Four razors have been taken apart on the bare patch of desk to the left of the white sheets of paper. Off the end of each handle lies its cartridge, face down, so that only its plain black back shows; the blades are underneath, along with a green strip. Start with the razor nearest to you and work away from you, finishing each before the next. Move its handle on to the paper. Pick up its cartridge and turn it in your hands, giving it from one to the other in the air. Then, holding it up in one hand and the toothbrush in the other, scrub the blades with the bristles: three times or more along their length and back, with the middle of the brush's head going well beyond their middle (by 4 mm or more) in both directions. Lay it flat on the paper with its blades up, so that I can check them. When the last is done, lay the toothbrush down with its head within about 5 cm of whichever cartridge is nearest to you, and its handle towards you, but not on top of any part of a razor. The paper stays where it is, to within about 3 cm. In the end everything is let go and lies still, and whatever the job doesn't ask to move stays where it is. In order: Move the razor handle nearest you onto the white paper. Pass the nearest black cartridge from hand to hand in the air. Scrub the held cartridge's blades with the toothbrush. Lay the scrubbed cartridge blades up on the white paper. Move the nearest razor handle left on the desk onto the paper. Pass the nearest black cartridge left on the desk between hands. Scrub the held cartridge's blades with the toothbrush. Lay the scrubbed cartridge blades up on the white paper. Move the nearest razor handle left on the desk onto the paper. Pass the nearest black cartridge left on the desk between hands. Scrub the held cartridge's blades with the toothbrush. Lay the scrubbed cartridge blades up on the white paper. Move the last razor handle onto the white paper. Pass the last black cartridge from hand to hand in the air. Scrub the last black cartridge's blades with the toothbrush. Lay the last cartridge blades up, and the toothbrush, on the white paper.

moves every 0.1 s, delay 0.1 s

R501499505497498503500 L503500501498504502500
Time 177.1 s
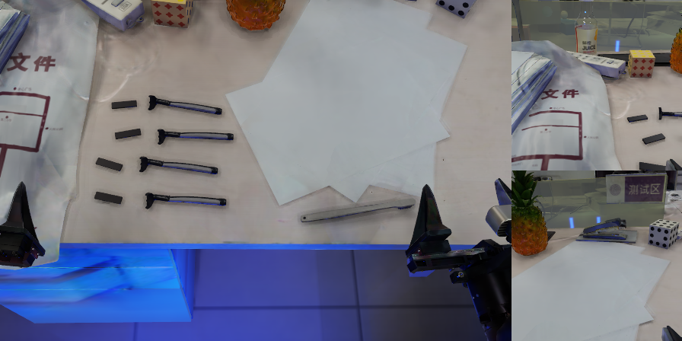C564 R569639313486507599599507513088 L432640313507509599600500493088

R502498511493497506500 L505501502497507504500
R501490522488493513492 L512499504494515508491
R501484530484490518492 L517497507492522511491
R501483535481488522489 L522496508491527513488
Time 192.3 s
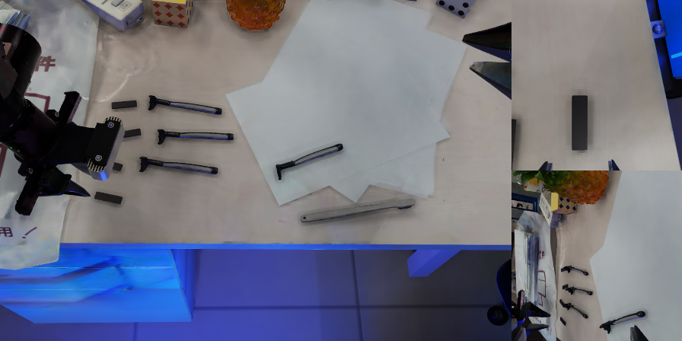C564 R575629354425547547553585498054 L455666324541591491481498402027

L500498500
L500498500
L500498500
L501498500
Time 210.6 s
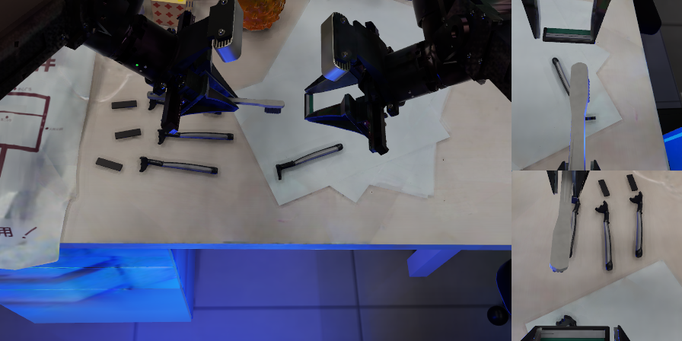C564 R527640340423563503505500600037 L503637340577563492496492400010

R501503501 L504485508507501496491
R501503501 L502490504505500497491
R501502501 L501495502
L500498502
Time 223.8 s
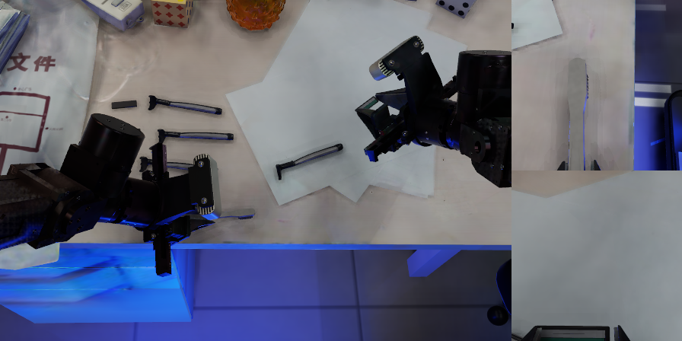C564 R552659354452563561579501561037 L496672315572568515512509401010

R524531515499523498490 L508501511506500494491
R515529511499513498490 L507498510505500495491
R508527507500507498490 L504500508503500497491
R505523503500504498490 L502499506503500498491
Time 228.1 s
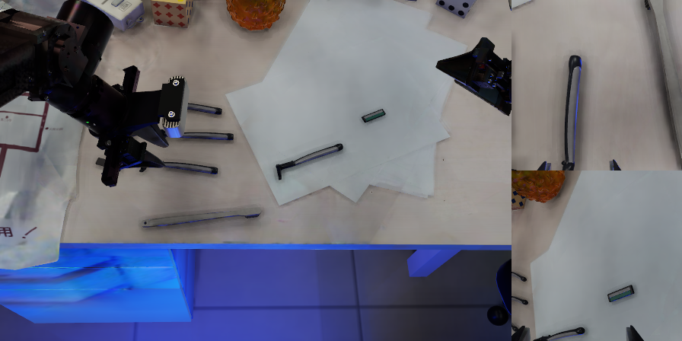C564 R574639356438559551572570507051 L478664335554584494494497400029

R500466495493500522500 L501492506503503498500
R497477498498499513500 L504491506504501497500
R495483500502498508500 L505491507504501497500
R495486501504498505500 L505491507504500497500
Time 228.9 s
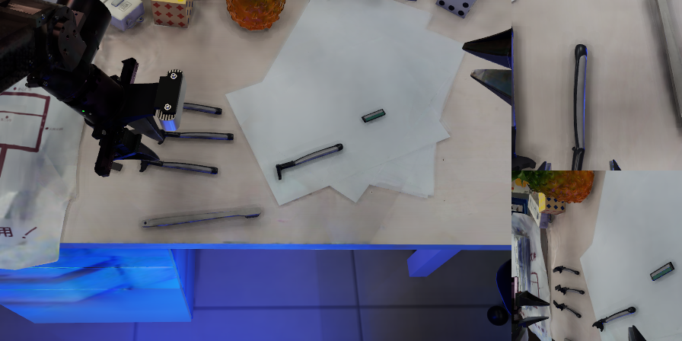C564 R576631354427550547554584494052 L477662337553585493491498400029

R498492501503499501500 L501498501
R499496500
R499498500
hold
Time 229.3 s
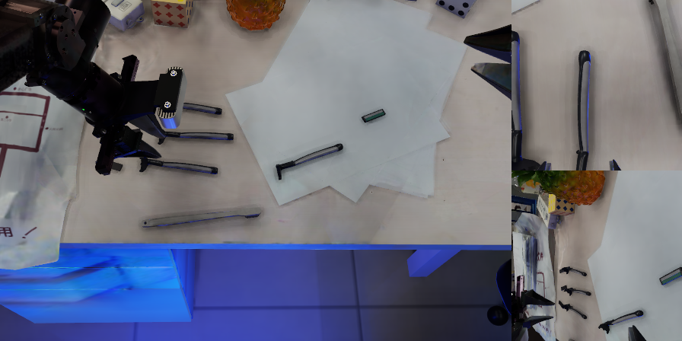C564 R576629354426548547553585497052 L478662337554584494491499400029

hold
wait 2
L508511499
L515522498
L517527498
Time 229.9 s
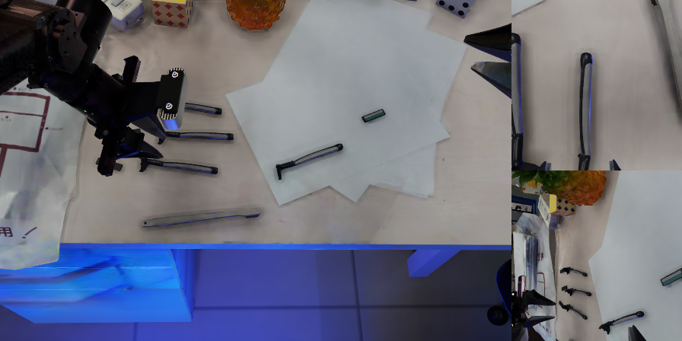C564 R576629354426548547553585497052 L479663337555584495491500400029

L514529499
L508523501
L505519501
L502513501
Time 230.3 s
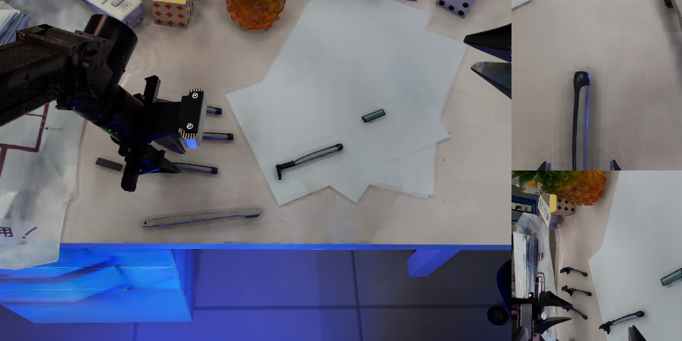C564 R575629354426548547553585497052 L484671336555583494490500400029

L501511500
L500508499
L499506499
L499505499
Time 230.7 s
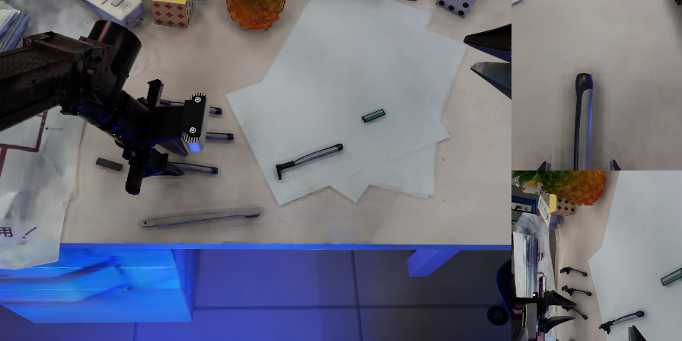C564 R575629354426548547553585497052 L485674337555583495491500400029

L499505499
L499505499
L499505499
L499504500
L499502500
hold
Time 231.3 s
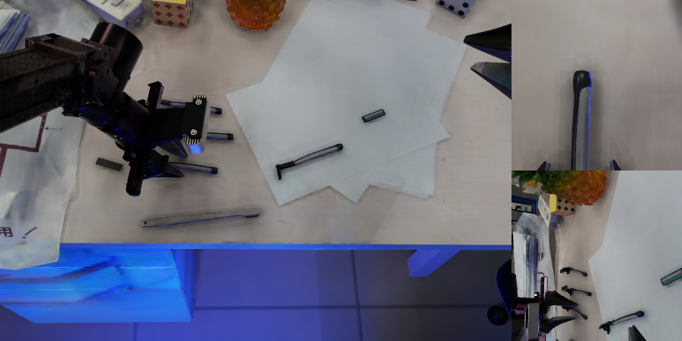C564 R575629354426548547553585497052 L485675336554584495491500400029

hold
hold
L500500500500500500471
L500500500500500500471
L500500500500500500486
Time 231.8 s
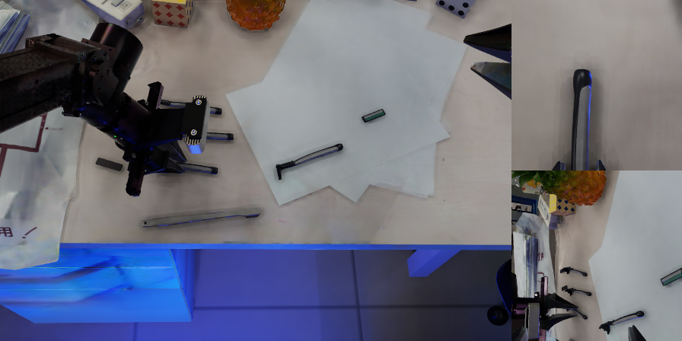C564 R575629354426548547553585497052 L484675336554584495491500400012

L500500500500500500492
L500500500500500500492
L500500500500500500492
L501492500
L503484501
L511470503500498500492
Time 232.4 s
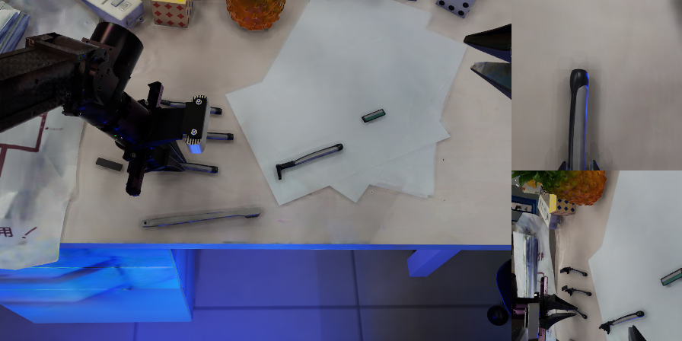C564 R575629354426548547553585497052 L485674336554584494491499400009

L517461505500496499492
L535469510500487499492
L549482514499479499492
L561491519500473499492
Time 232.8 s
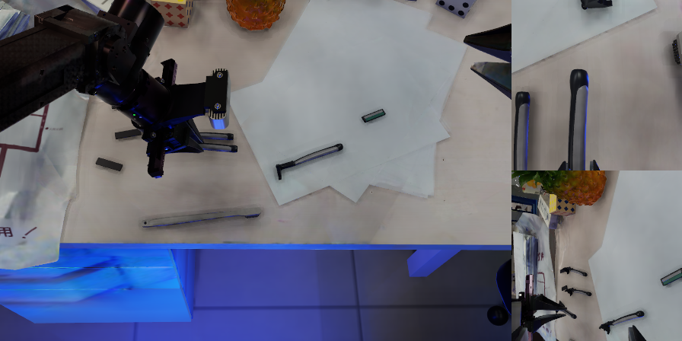C564 R575629354426548547553585497052 L494664339554584499500499400009

L563494523500470498492
L556500523500472498492
L549503522500476498492
L537511518500485499492
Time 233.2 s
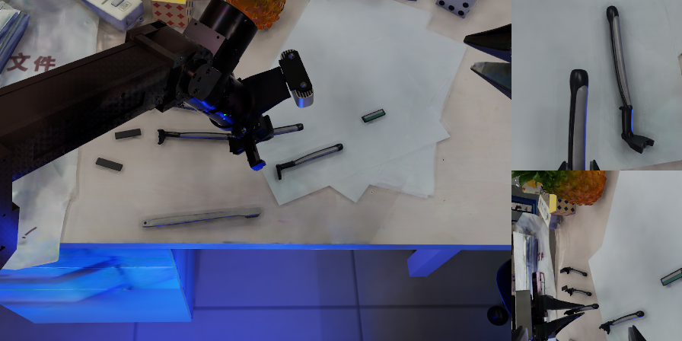C564 R575629354426548547553585497052 L517664345551584516531499405009

L528517514501493499492
L518517511501497499492
L513514509
L508508507
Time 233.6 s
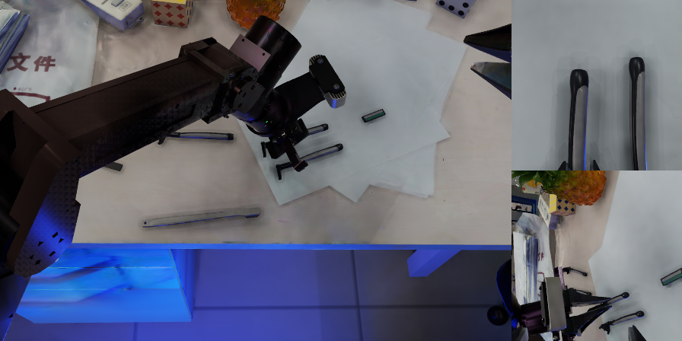C564 R575629354426548547553585497052 L527672349549585519540498408009

L505505506
L503502505
L501502503
L500502502
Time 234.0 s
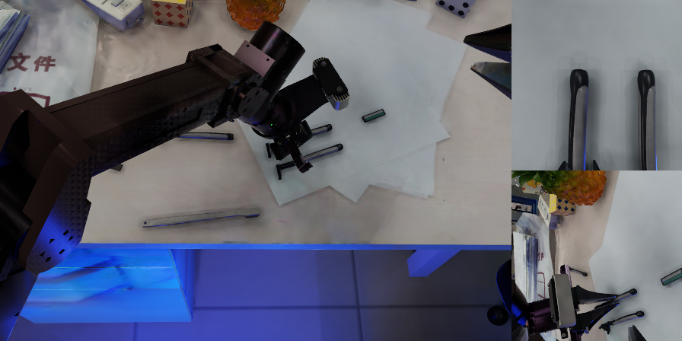C564 R575629354426548547553585497052 L528674350550584520540499408009

L500501502
L499501502501500500516
L499501502501500501516
L500501501501500500511
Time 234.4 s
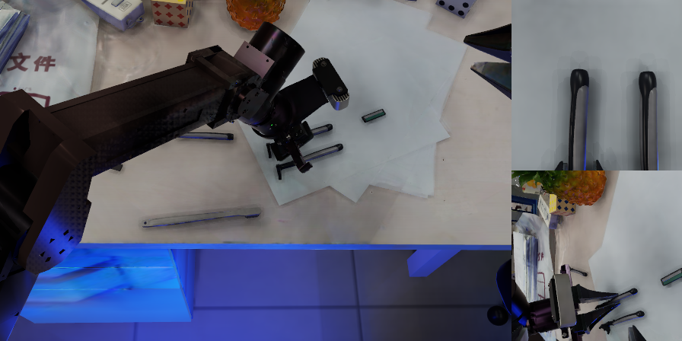C564 R575629354426548547553585497052 L528674350550584521540499408017

hold
hold
hold
hold
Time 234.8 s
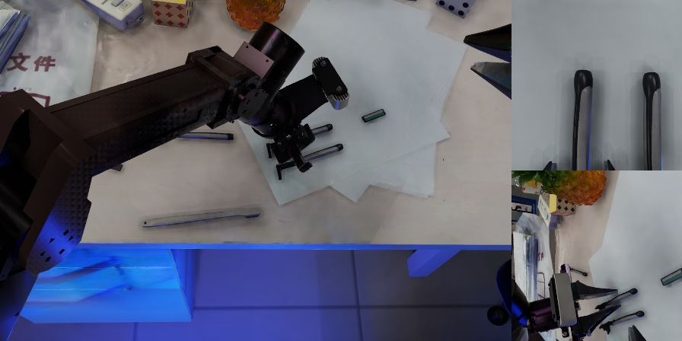C564 R575629354426548547553585497052 L528674351550584522540500408023

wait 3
L498492499
L496484498
L487472496499502501500
L480461497501503500500
L464469495501509501500
L449484494501513502500
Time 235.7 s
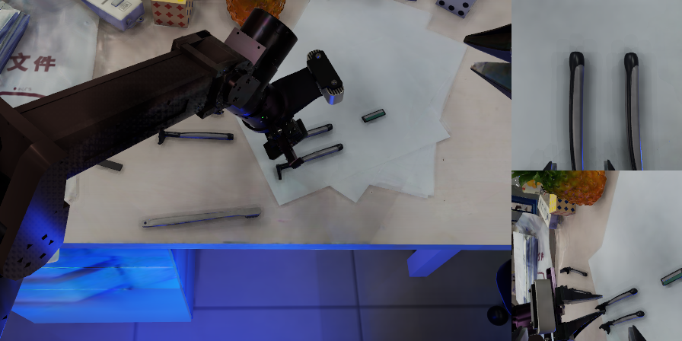C564 R575629354426548547553585497052 L525668348549585519538499407023

L441496492500517503500
L441495492501518503500
L443493491502519502500
L443494489502520502500
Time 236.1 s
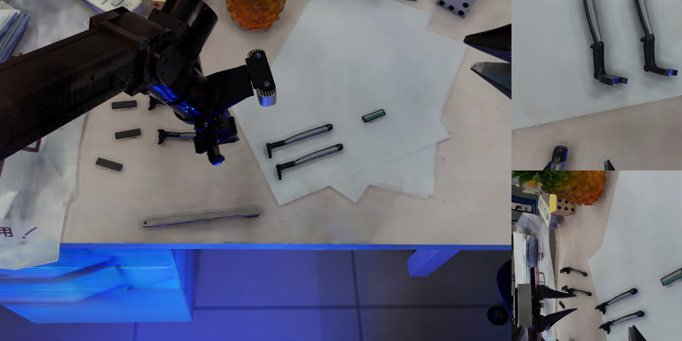C564 R575629354426548547553585497052 L503665346548587510522499403023

L442496489501520502500
L442496489501520502500
L442496488501519502500
L442496487501519502500
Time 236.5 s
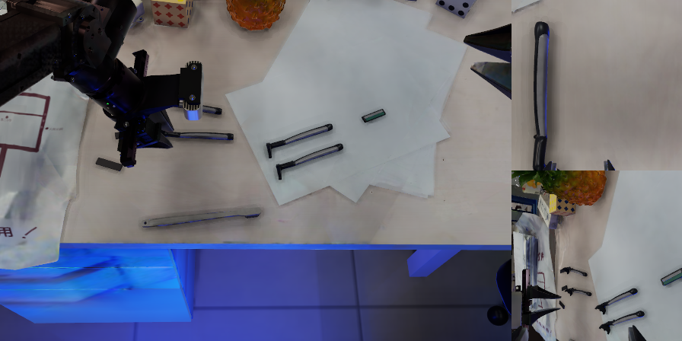C564 R575629354426548547553585497052 L477665342545589498497499400023

L445497488500519502505
L448498488500518502505
L465500492501513502500
L480503495500508501500
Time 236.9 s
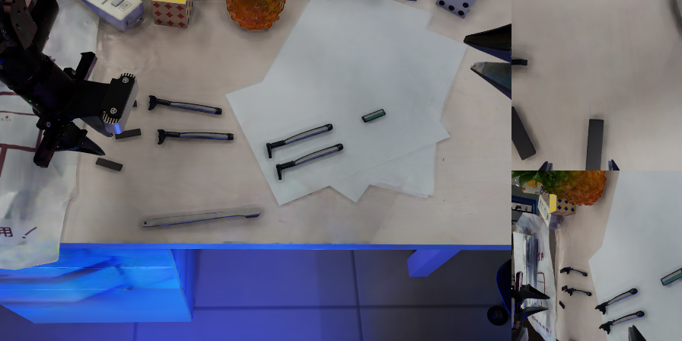C564 R575629354426548547553585497052 L458665339542590490479499402027

L494501497500505500500
L498500498
L499498499
L499498499
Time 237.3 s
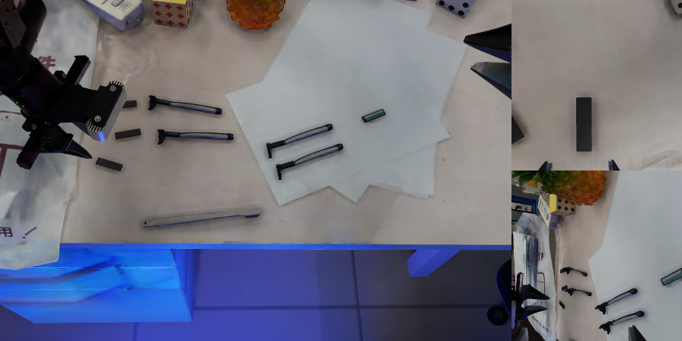C564 R575629354426548547553585497052 L454666338541591488472500404028

L498498499
L498498499
L499498499
hold
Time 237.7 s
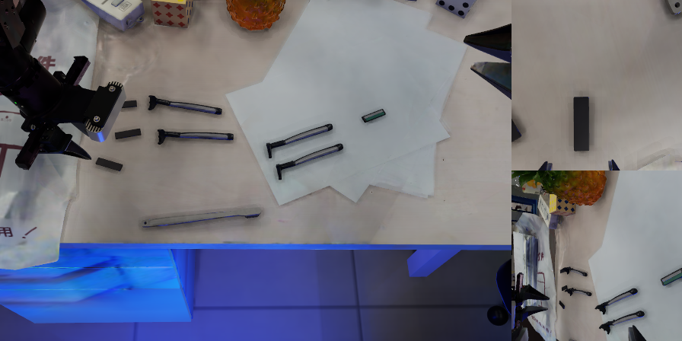C564 R575629354426548547553585497052 L454666338541591488471500404028

hold
hold
L506507499
L512516498
L512520498
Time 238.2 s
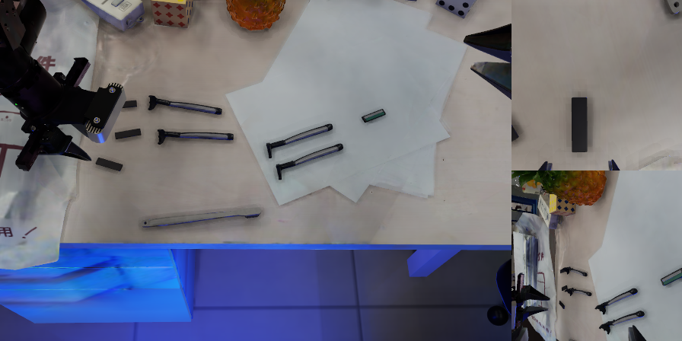C564 R575629354426548547553585497052 L454667337541591487471499404028

L510521499
L506518500
L504514500
L502509500
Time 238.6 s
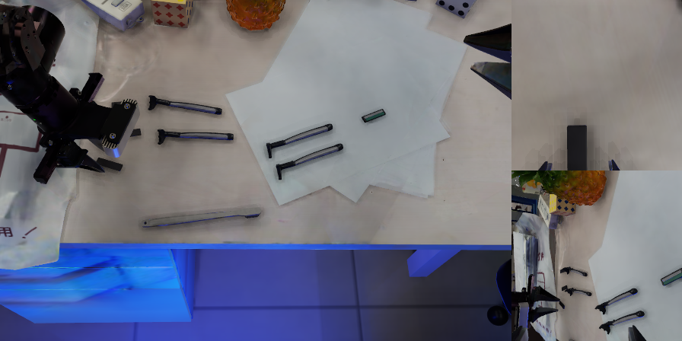C564 R575629354426548547553585497052 L457673336540591488471500404028

L501507499
L501505499
L501504499
L501503499
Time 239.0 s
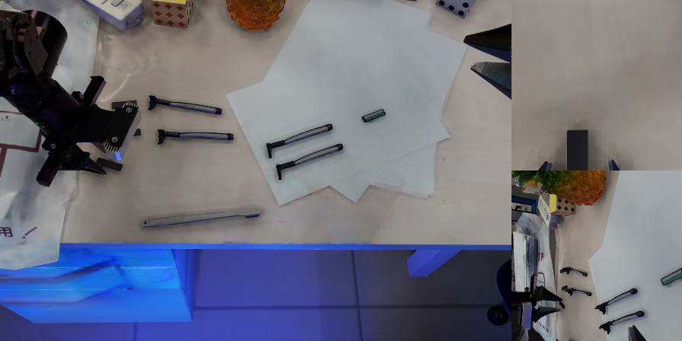C564 R575629354426548547553585497052 L457675336540591488471500404028

L501503499
L501503499
L501503499
L501502499
L501502499
hold
